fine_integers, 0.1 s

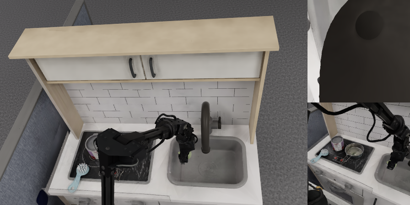R 302 -150 27, 0 -1 -100, -100 -1 0, 33. Camera -194 -255 886, 62 21 -76, 15 -98 -15
30196,-14976,2706,22284,-22031,117,3253

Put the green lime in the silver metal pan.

30350,-9880,5259,22361,-21972,-201,0
